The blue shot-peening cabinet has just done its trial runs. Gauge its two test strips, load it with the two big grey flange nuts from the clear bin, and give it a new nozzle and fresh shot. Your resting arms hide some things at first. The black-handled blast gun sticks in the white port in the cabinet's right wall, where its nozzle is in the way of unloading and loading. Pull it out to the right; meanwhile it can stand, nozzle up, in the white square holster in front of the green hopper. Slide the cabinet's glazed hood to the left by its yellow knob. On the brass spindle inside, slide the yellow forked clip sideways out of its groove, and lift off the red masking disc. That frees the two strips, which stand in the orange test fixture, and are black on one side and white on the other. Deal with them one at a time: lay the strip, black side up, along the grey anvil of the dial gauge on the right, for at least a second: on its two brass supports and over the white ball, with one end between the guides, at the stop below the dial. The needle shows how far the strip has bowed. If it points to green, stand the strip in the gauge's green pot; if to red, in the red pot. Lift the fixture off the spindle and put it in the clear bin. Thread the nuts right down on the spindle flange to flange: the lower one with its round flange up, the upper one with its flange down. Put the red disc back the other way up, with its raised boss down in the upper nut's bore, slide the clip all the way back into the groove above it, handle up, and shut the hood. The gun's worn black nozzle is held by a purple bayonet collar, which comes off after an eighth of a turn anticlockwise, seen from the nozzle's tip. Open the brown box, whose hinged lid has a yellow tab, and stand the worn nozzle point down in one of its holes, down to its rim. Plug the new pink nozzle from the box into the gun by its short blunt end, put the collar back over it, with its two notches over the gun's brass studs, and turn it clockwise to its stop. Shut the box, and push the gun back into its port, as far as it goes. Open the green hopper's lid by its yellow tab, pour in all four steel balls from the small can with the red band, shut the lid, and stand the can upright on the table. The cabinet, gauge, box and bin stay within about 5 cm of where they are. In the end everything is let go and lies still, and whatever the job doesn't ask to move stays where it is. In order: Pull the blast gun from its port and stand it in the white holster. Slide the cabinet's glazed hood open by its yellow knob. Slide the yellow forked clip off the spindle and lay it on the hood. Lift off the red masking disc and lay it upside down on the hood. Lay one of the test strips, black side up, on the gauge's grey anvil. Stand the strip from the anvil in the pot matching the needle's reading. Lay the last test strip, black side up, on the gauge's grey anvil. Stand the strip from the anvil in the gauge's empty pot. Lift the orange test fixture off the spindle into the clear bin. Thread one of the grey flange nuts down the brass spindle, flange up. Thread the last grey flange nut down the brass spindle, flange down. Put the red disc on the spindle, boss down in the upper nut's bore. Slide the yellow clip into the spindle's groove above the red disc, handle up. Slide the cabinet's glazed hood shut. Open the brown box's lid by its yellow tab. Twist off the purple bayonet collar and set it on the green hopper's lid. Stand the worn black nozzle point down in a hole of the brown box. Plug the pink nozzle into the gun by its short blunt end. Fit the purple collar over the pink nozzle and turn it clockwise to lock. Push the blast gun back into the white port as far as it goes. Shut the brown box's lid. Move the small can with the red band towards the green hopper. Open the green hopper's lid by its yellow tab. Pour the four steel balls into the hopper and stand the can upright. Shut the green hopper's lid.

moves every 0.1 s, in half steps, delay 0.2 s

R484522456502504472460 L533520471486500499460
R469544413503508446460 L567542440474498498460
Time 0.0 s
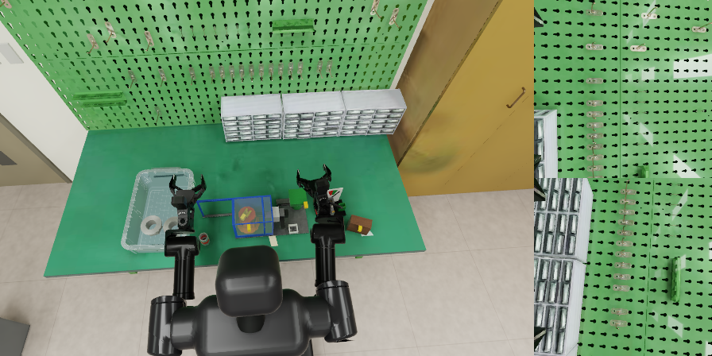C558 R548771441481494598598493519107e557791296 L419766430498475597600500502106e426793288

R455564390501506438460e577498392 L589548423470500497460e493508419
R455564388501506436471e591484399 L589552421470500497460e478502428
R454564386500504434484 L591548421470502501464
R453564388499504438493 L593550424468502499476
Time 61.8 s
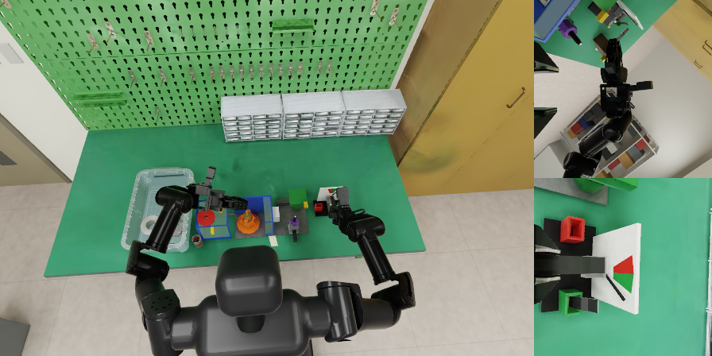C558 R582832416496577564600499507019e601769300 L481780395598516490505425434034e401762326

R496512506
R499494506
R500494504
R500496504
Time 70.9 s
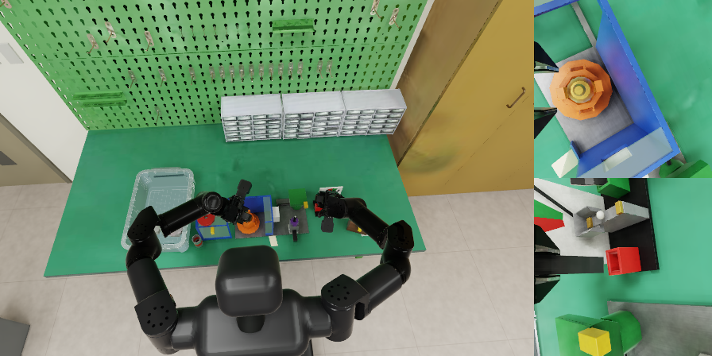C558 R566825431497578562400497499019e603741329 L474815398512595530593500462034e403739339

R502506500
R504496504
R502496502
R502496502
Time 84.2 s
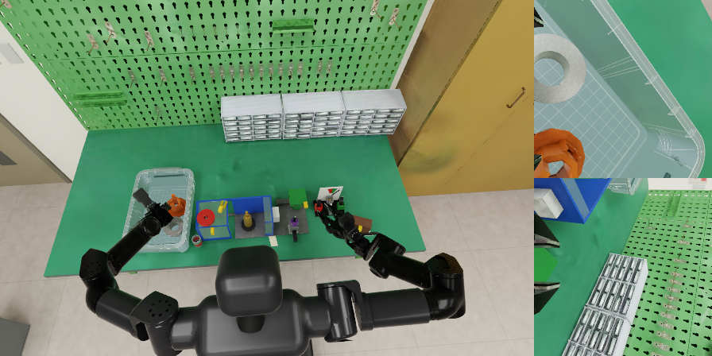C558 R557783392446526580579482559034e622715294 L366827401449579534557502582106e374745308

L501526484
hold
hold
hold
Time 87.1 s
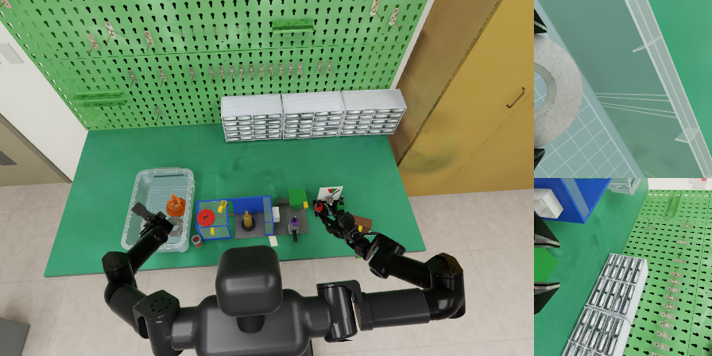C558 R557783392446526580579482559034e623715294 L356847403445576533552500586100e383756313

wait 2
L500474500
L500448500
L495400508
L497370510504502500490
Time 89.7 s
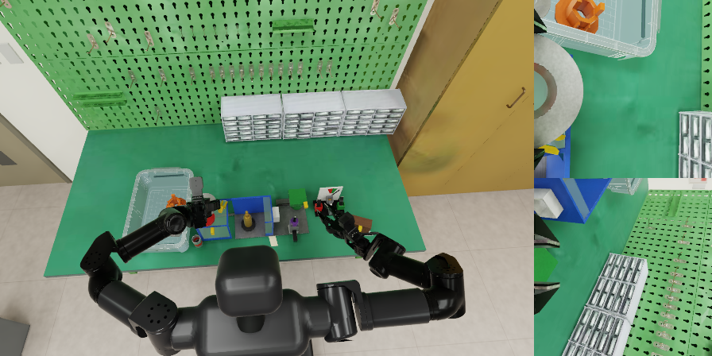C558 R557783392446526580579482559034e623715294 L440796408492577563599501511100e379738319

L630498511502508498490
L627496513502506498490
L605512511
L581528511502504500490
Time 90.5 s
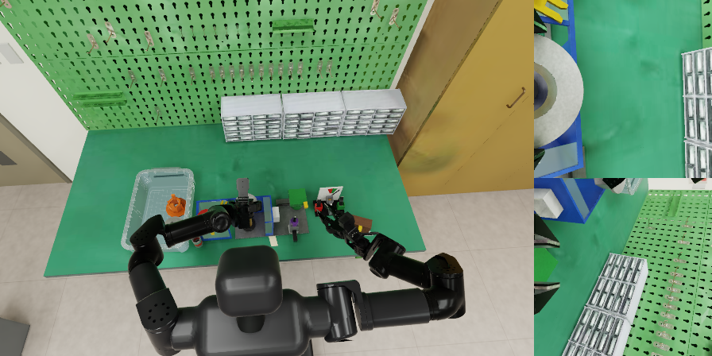C558 R557783392446526580579482559034e623715294 L477806410497576565600501503100e403747336

L499496506
L499494508
L499494506
L499494506
L499494506
L500496504
hold
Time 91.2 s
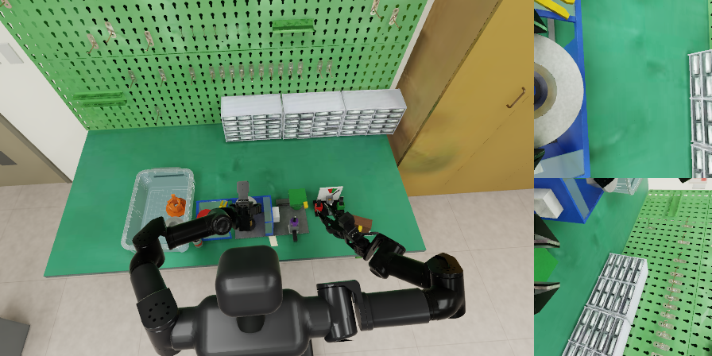C558 R557783392446526580579482559034e623715294 L477808410497577564600501504100e404749335

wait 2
L498520498
L498542496
L499566490
L501572492
L499574494
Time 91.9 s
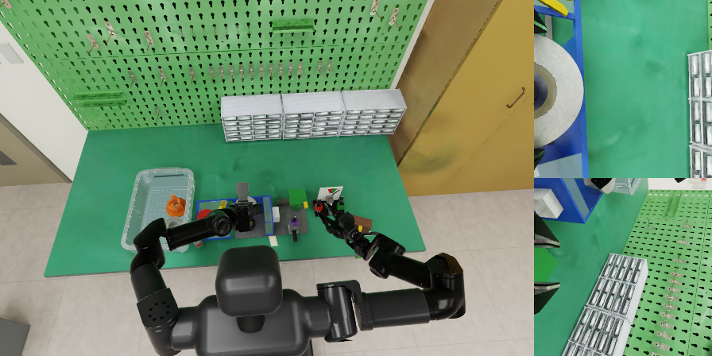C558 R557783392446526580579482559034e623715294 L477814411497576565600500504100e405752335

L499572494
L499572492
L499568492
L499550490
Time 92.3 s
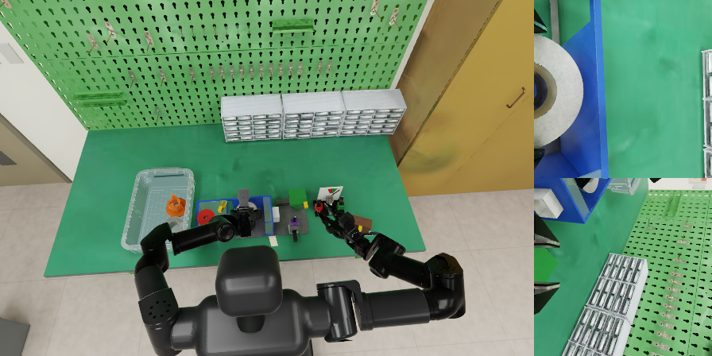C558 R557783392446526580579482559034e623715294 L477826411497576565600500504100e407756333

L501538492
L502534496
L499536494
L499532494
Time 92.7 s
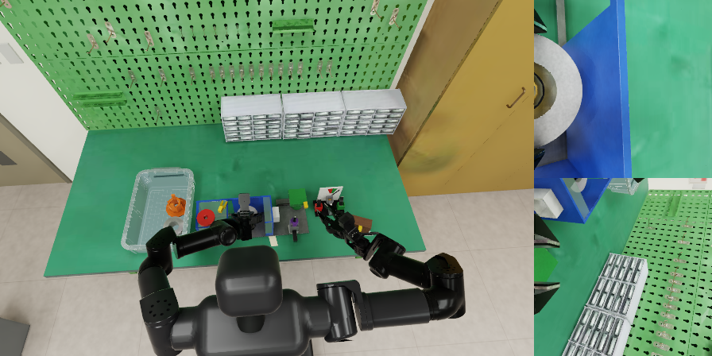C558 R557783392446526580579482559034e623715294 L477835411497576565600500504100e410760332

L501524494
L500520496
L500520496
L500520496
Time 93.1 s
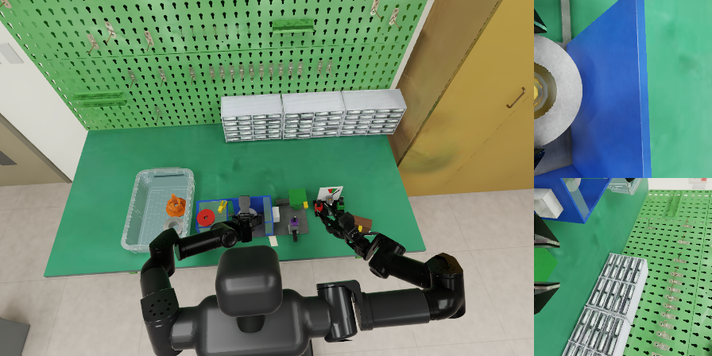C558 R557783392446526580579482559034e623715294 L477839411497576565600500504100e412761332

L500520496
L500518496
L498512496498500500514
L500506496498500500507
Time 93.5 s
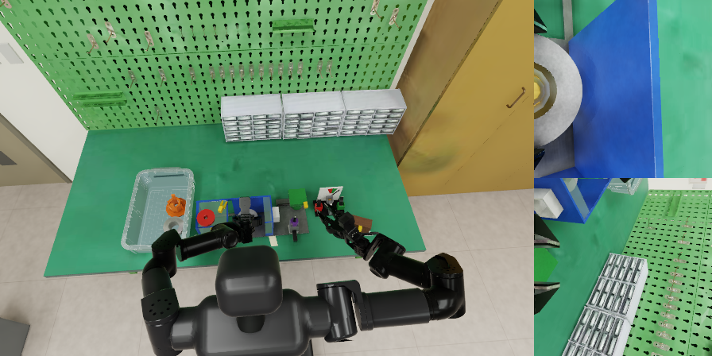C558 R557783392446526580579482559034e623715294 L477842411497576565600500504100e413762331

L500504496498500500506
L500504496
L500504496
L500504496
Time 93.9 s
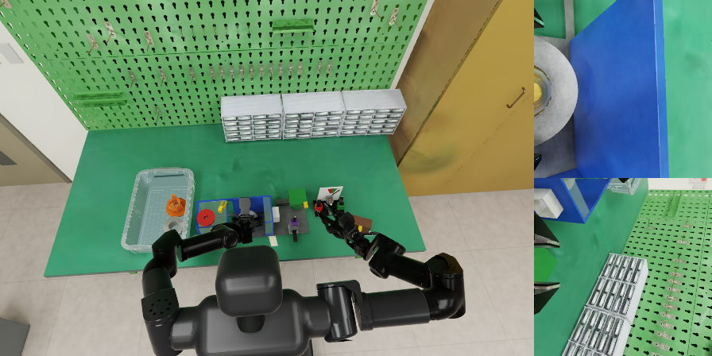C558 R557783392446526580579482559034e623715294 L477842411497576565600500504106e413762331

L500504496
L500502498
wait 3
L500482498
L500462498
L500414504
L499380506
L503360512
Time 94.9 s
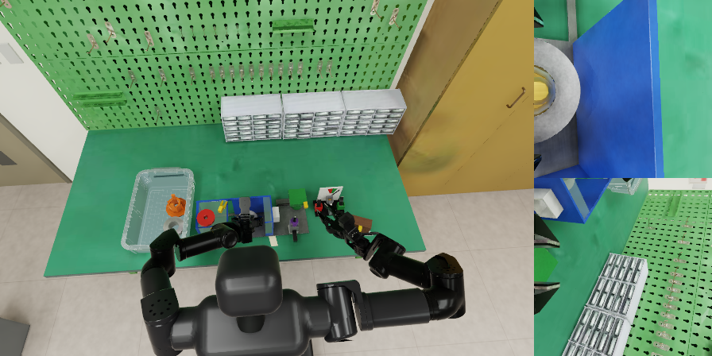C558 R557783392446526580579482559034e623715294 L476836409496578563600501504106e410759332

L503360510
L493364507504504500500
L484366505504504500500
L434416498502512500500
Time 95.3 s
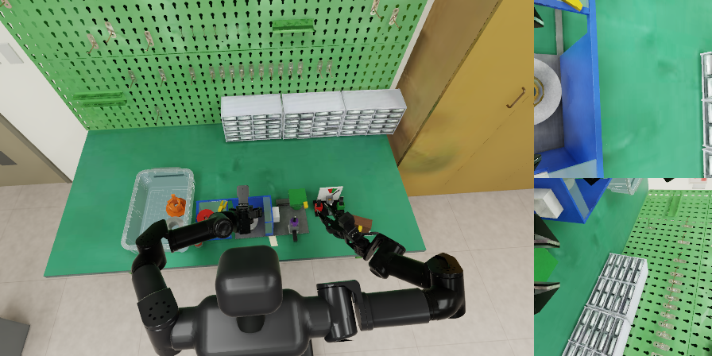C558 R557783392446526580579482559034e623715294 L476810409497578563600501503106e401749333

L392464491500520500500
L361496484498518504500
L369496481498520502500
L369498479496520502500
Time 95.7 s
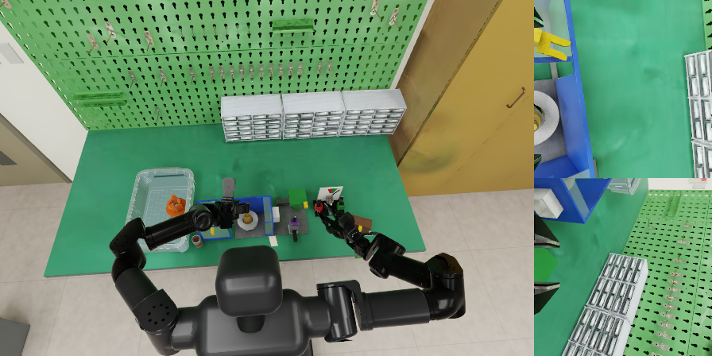C558 R557783392446526580579482559034e623715294 L459800407505578562600501490106e387739326

L367496481496518504500
L367496483498518504500
L367498483498518502500
L365500480496518504500
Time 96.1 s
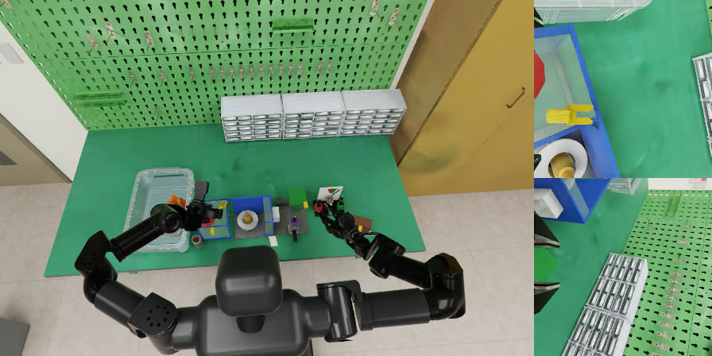C558 R557783392446526580579482559034e623715294 L433801402515580557597501474106e372731311

L365498480496518504500
L367498483496518502500
L365500482496518502500
L375524481496516504500
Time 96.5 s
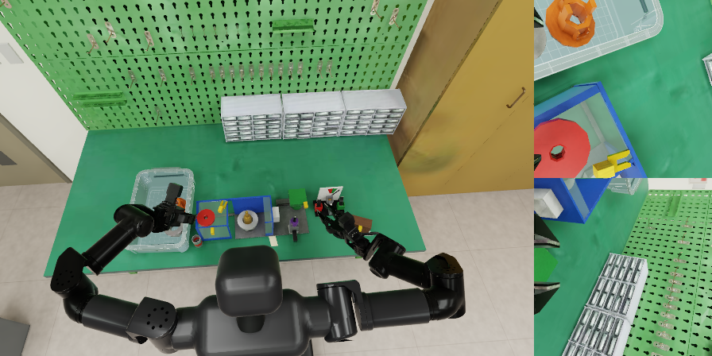C558 R557783392446526580579482559034e623715294 L407801397524582551591500458106e365726299

L385546482498514504500
L429588486498508502500
L461620489
L491638487
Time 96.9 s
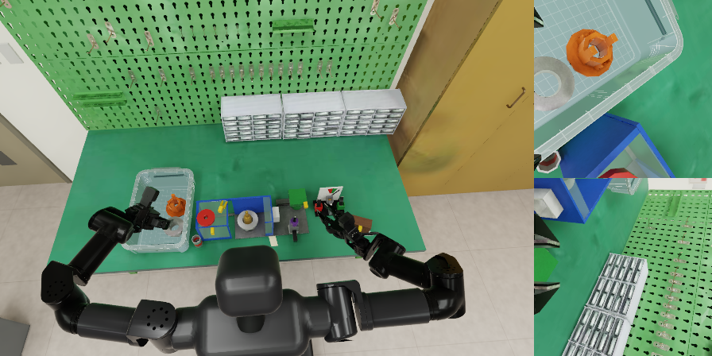C558 R557783392446526580579482559034e623715294 L385809396527583549586502449106e364727294

L495640490
L497586490
L497532490
L496500502
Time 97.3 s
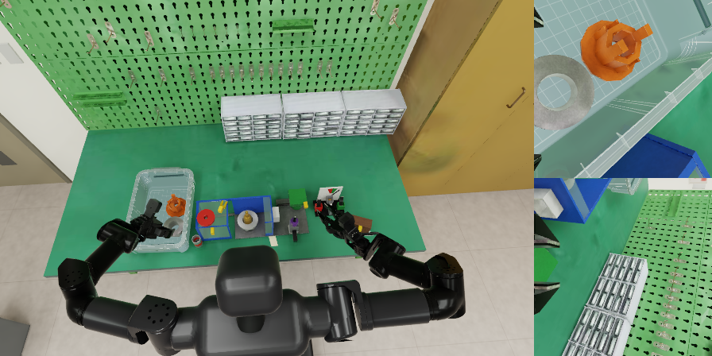C558 R557783392446526580579482559034e623715294 L385833394528584547586500449106e366733298

L498498502
L498498502
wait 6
L509522513498506500500
L516542523498512500500
L517538515498510500500
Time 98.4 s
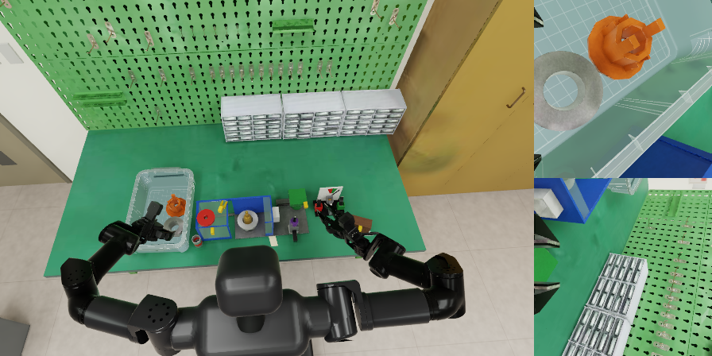C558 R557783392446526580579482559034e623715294 L385834395528584547585501448106e367735300

L509534509498506500500
L509532511
L511534509498504500500
L507526507
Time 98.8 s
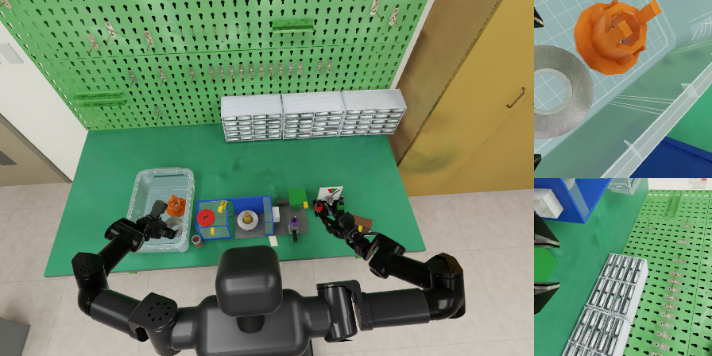C558 R557783392446526580579482559034e623715294 L388841399531584545582501443106e371739306

L506522504
L506518504
L506518503
L506516503
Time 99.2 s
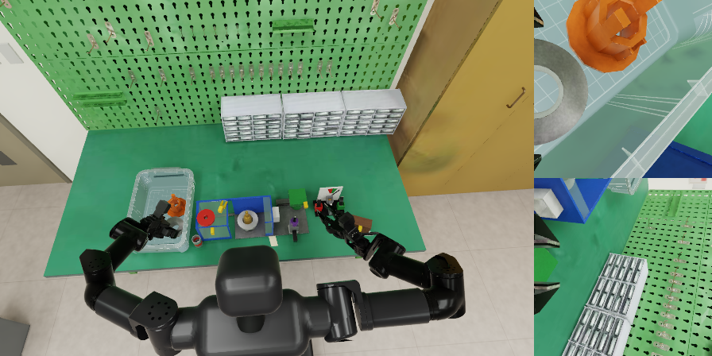C558 R557783392446526580579482559034e623715294 L389844401531584544581501442106e373742309

L508516503
L508516503
L506512501500502500478
L502508496500502500478
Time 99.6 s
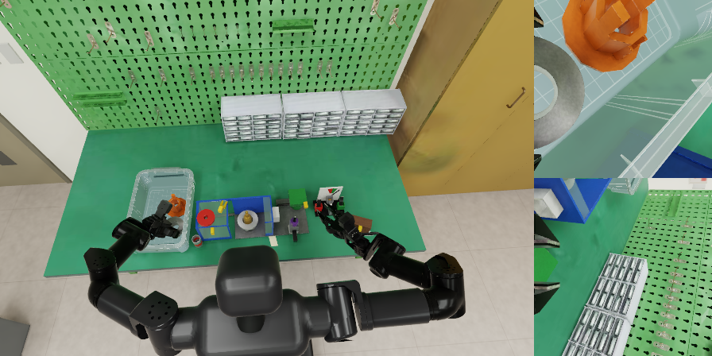C558 R557783392446526580579482559034e623715294 L390847402531584544581501442106e375744311

L500504496498500500483
L500504496498500500485
L500504496498500500485
L500504496498500500485
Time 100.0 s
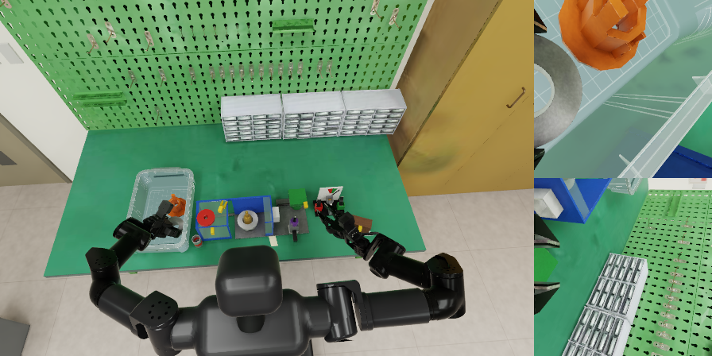C558 R557783392446526580579482559034e623715294 L390847403531584545581501441100e375743311

L500504496
L500504496
L500504496
L500504496
L500504496
L500504496
L500504496
L500504496
L500504496
L500504496
L500504496
L500504496
L500504496
L500478496
L500454496
L499408506
L503376516
L502360520506500499490
L506358519506500499490
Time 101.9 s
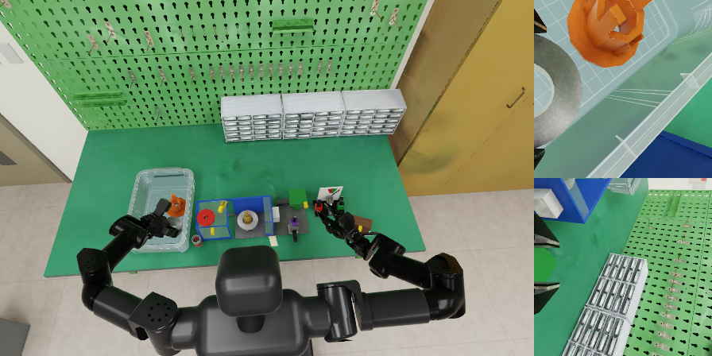C558 R557783392446526580579482559034e623715294 L389835399531586541581499442100e371736307

R452498502478498526540 L505358516508500499490
R401494504457498553540 L507358517508502499490
R371482505455496562540 L531368515501496484490
R371480507455494562528 L557378513499490470490
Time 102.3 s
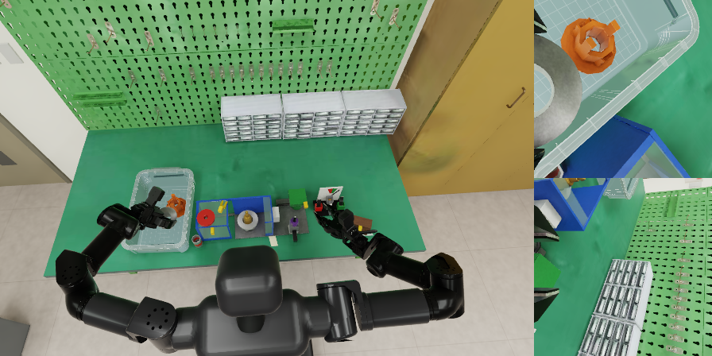C558 R549784392441529576580507560064e622719295 L390810400531586542581499442100e366727301

R373478509455494562516 L586412509494484455490
R375476509455496562507 L606442505491480443490
R375474507455496562500 L612464502487478441490
R375476509455494562500 L610470499485478441490
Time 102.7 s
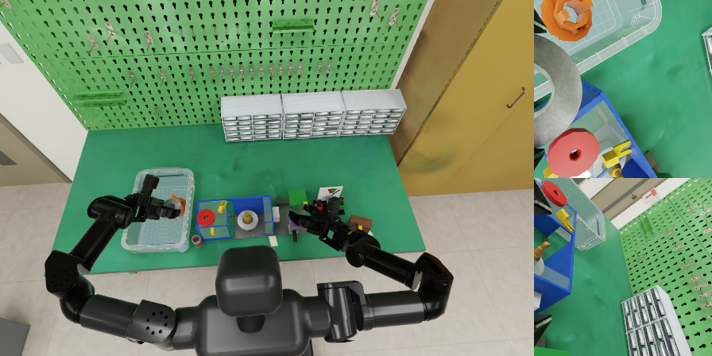C558 R523782393427525564563560549091e619736299 L408793400553574541582468453100e366724300

R377478512455494562500 L612470500485478441490
R377478512453496562500 L613472498485478439490
R377480510453496562500 L615476494483478438490
R375482505453496562500 L615478492483478440490
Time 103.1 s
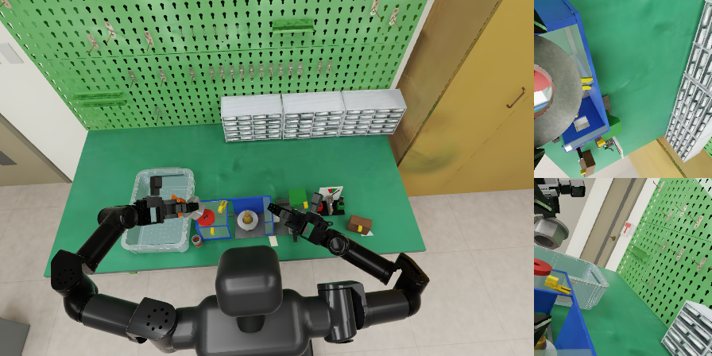C558 R499780395417511555527594521092e608757305 L432786399575549544564428472100e366728301

R425490504473498536500 L617476490483480438490
R472494500493498511500 L619476488483480438490
R500496504 L619478488481480438490
R500496502 L622476486481480438490
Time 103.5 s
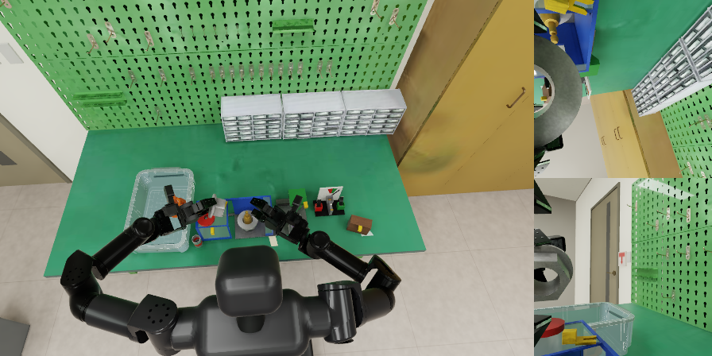C558 R483778395415500553500600501092e596770309 L455780399582519553527404491100e368735302

R500496502 L575486490491488465490e519548510
R498496502 L527496490499498490490e508522499
R498496502 L494494505
L496492506
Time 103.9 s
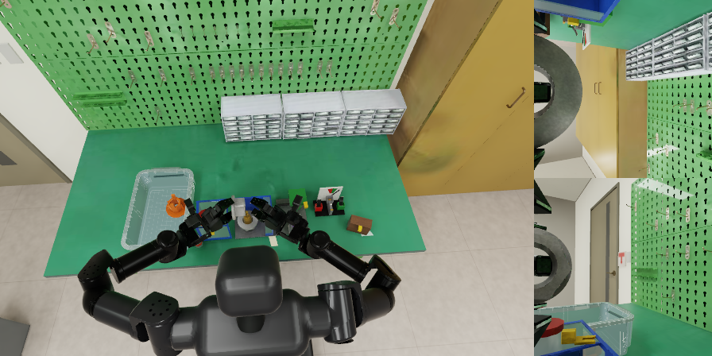C558 R483778395415499552500600501092e596770309 L471778396581501559501400501100e372743305

L495492508
L496492506
L498494504
L498496502
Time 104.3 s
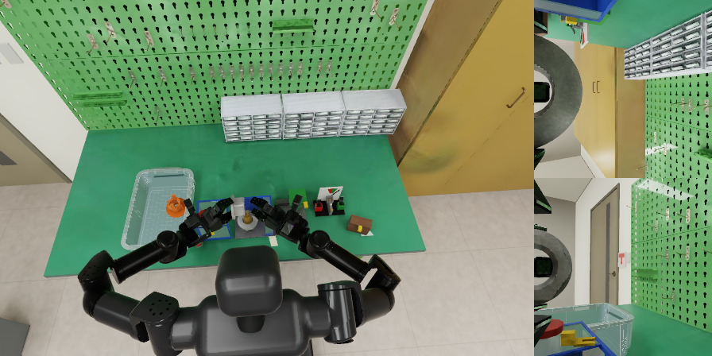C558 R483777395415499552500600501092e596770309 L471778396580501560501400500100e372744304

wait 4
R482502498492498497500
R468502497486498497500
R466496495488498499500
R474498494490498501500
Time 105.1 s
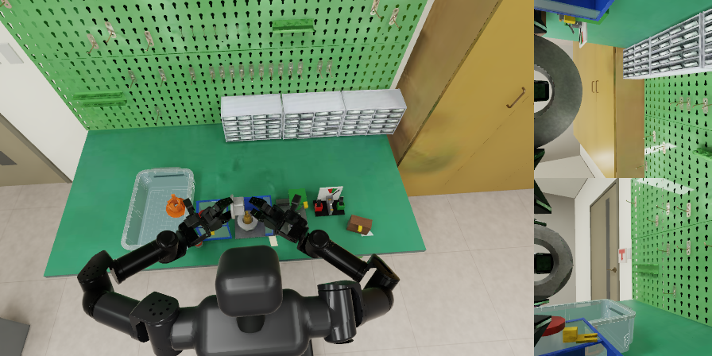C558 R480778396415504552502600496092e595771310 L471778397580500560501400500100e371744304

R480498496
R480498498
R482500498
R484502499
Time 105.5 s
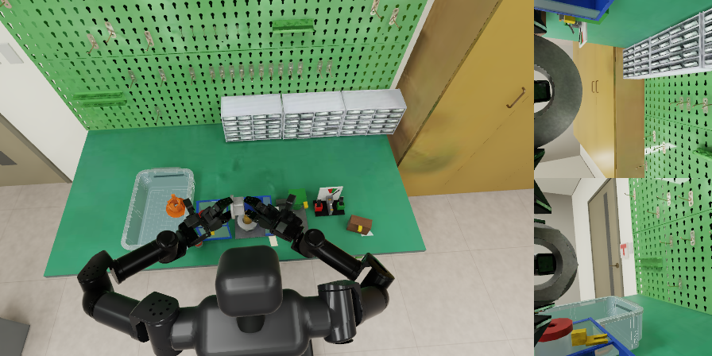C558 R476778395414505551501600491092e591773311 L471777397580500560501400500100e371744304

R484502499
R484502497
R490502497
R496502500500500500462
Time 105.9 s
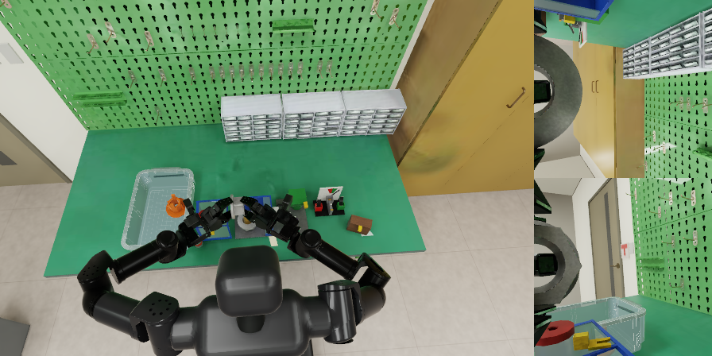C558 R473778395414505551501600491092e589774312 L471777397580500560501400500100e371744304

R500502500500500498462
R500502500500500498471
R498502498502500500482
R498502498500500500482
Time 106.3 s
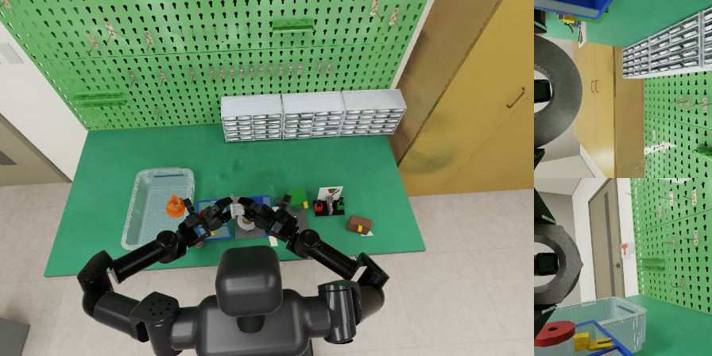C558 R472778395414506551501600491073e589774312 L470777397580500560500400500100e371744304

R500502498500500500482
hold
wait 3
L502500500498500500514
L502500500498500500508
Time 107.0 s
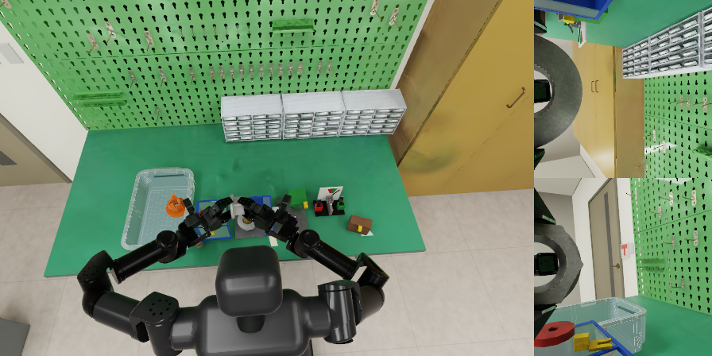C558 R472778395414505551501600491073e589774312 L470777397580500560501400500100e371744304

L500498500502502500506
hold
L498500504
hold
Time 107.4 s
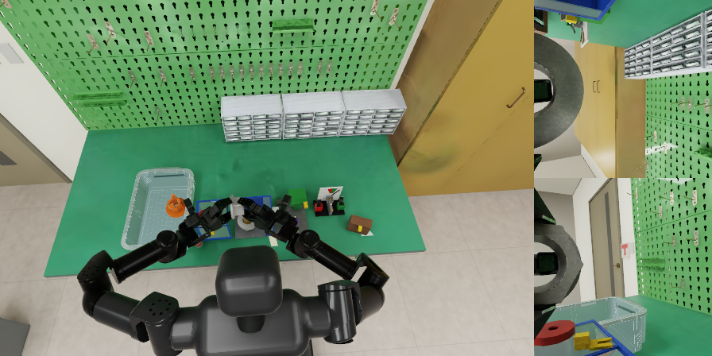C558 R472778395414505551501600492073e589775312 L471777396580500559501400500106e371743304

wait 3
L472504498
L442506495
L408516496500498518490
L396520493501500534490
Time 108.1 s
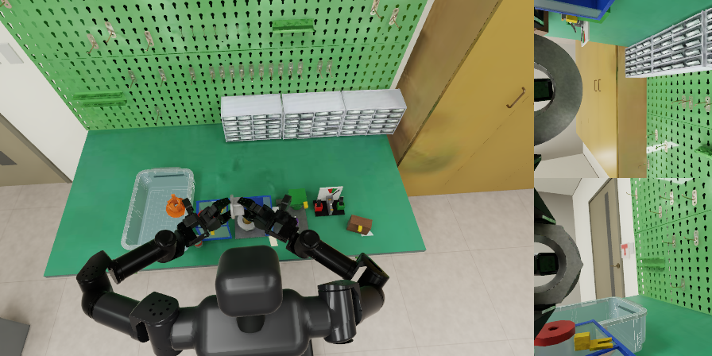C558 R472778395414505551501600492073e589774312 L466778396581500559500400500106e370741302

R503518510505498464490 L416522493501502558492
R506538521510496429490 L443526491503504577500
R509526531517494421490 L461516489505508579500
R507524531517492421490 L461516489505508581500
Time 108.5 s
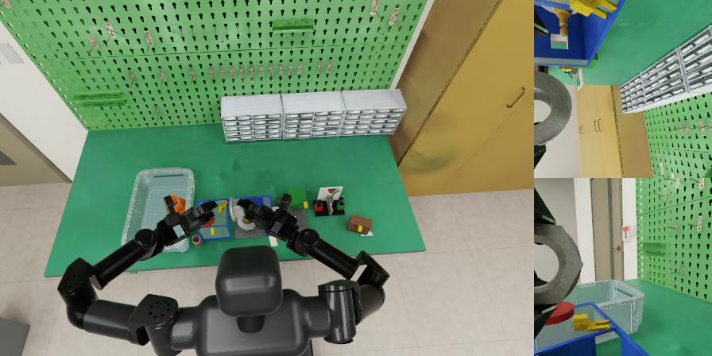C558 R473784396418527550528596493073e588772317 L449785394575533557541409499096e365733295

R505526531517492421490 L463516491507508581500
R503526532517492423490 L465516489507508579500
R501526530515492421490 L467518487505508579500
R501526532515492421490 L469520487503508581500
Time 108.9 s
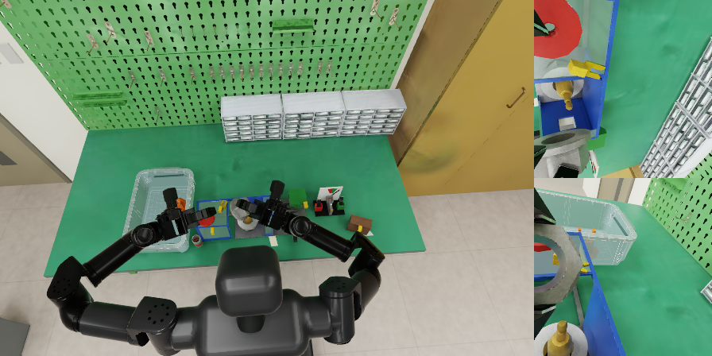C558 R477793401444565551577563504073e582764331 L439791392545570556586450494096e365729296

R497528532515492421490 L479542490503508564500
R501534530515492421490 L485564491502508550500
R492544519510494453490 L491550487500504526500
R491554511505498484490 L503522490497502506500
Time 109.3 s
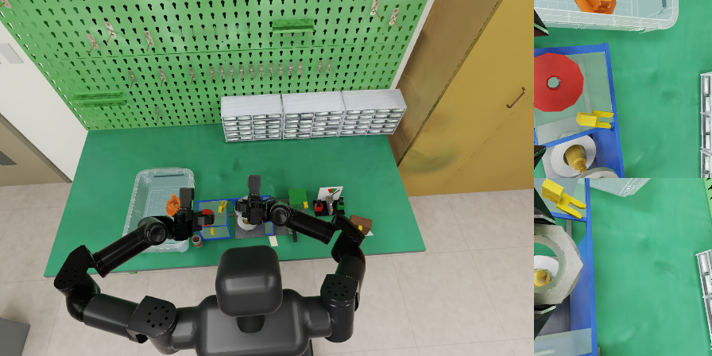C558 R479802407487582555599508512073e568759343 L432798391508581558599498489096e367729302

R502540502 L500504496
R502518496e500496502 L500504496
Re499492506 L500504496
L500504496
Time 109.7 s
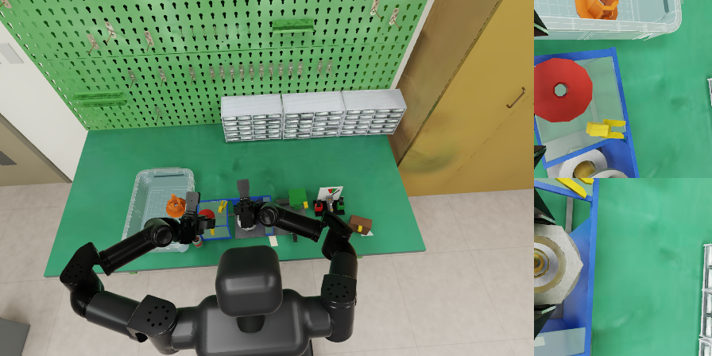C558 R478809408492582557599501513073e561758345 L432801390506582557599500488096e368730304

R500496504 L500502498
hold
hold
hold
hold
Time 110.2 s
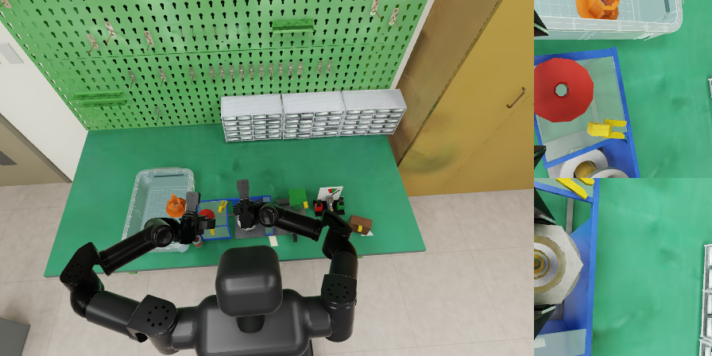C558 R478809408492582557599500513073e561757346 L432801390506582557599500488096e368730305

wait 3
R500518498498502500490
R498534498496504502490
R499552494
R501558494
R501560494
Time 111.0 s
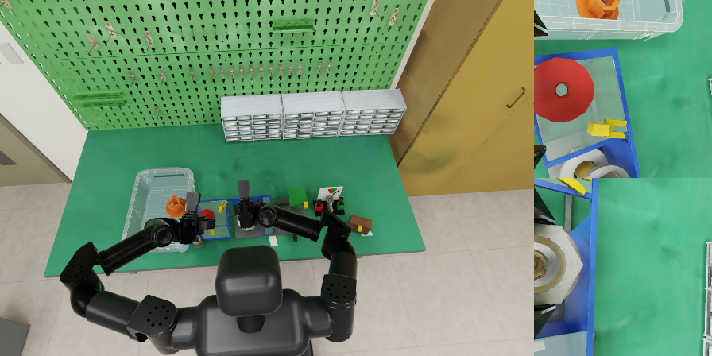C558 R478813409492582557599502511073e560759345 L432801389506582557599500488096e368730305

R501554494
R501536494
R501530494
R498528496
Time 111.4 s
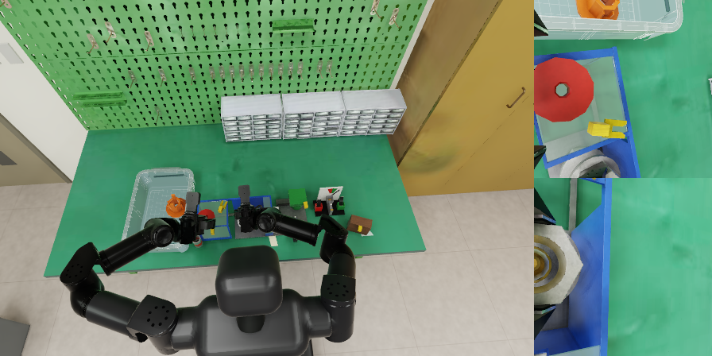C558 R478823408493582556599501511073e559762343 L432801389506582557599500488096e368730305

R501530494
R500524496
R500516496
R498516496
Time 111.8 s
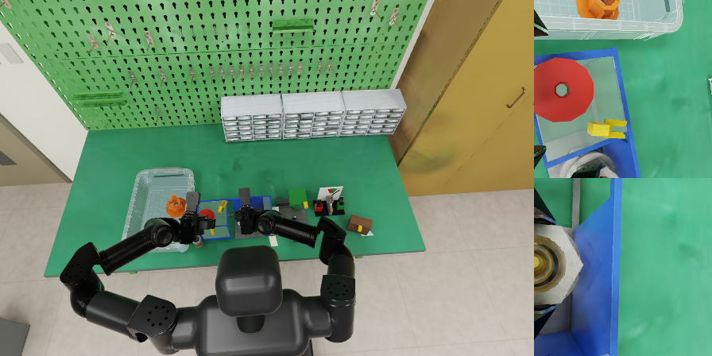C558 R478827408493582556599501511073e558763343 L432801389506582557599500488096e368730305

R498518496
R500520496
R500518496
R498512496498500502518
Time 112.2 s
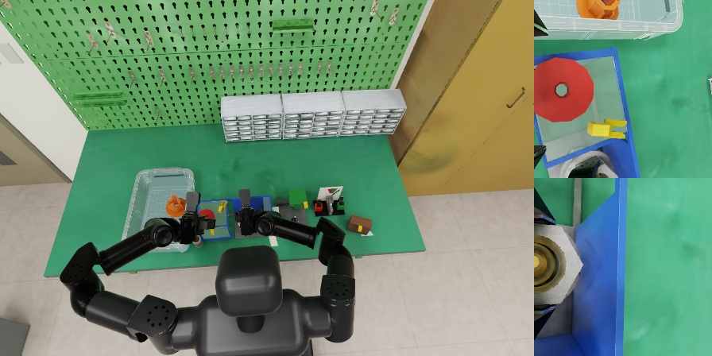C558 R478830408493582556599501511073e558764342 L432801389506582557599500488096e368730305

R498508496498500502518
R500504496500500500515
R500504496500500500505
R498504496
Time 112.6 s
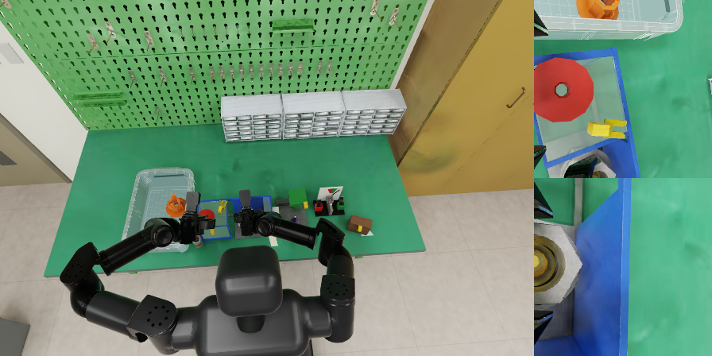C558 R478831408492582556599502511089e557764342 L432801389506582557599500488096e368730305

R499506494
R500504496
hold
hold
